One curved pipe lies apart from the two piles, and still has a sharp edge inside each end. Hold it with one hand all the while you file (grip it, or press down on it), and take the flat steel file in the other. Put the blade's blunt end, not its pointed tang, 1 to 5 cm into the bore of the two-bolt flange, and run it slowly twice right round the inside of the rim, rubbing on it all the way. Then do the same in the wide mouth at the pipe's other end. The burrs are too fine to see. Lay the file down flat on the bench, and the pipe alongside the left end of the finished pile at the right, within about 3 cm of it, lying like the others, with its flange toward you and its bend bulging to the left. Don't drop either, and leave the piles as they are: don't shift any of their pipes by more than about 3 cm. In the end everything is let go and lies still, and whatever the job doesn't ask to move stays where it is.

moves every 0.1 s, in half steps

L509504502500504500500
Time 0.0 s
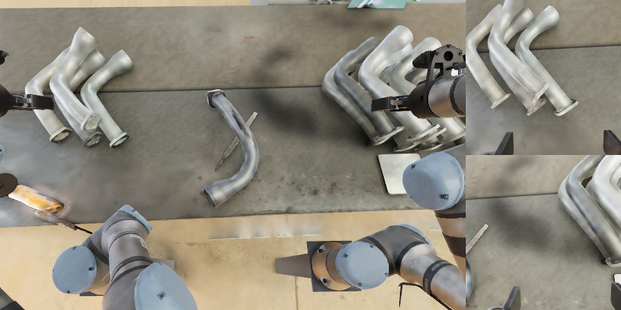C566 R602637350497588547600502503088 L379633348496587548600503503088

L516508504499508502500
L540522509497522505500
L560532513497534509500
L594552520496552514500
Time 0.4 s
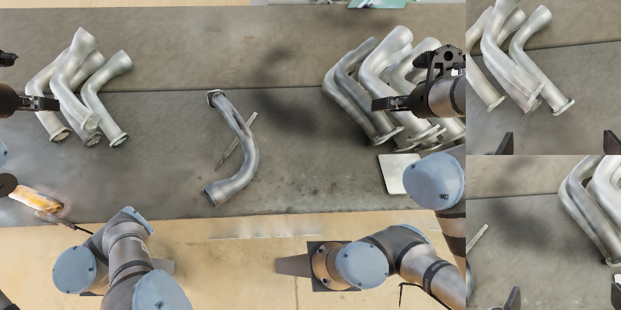C566 R602637350497588547600502503088 L383635349498588548600505495088

L620566525494566516500
L646580529494578521500
L664590532492588523500
L675596535492594523500
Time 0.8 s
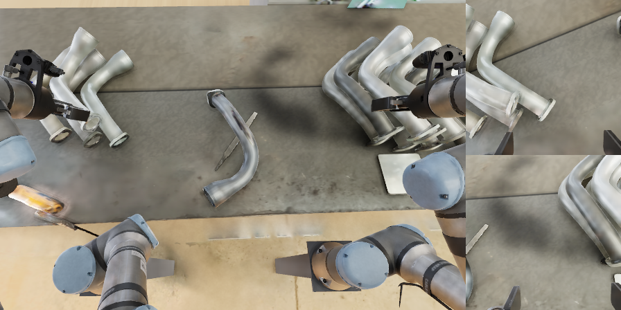C566 R602637350497588547600502503088 L399644352505589545593512465088

L682600536493598525500
L686602534491600526500
L688602536491602526500
L688604536491602526500
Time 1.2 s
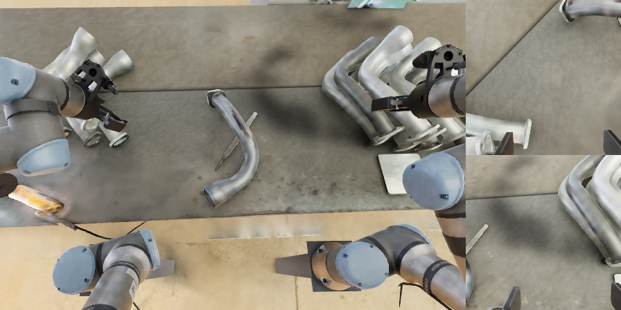C566 R602637350497588547600502503088 L421656357513591538569519430088

L688604536491602526500
L687604534491602526500
L687604534491602526500
L688600536493602525500
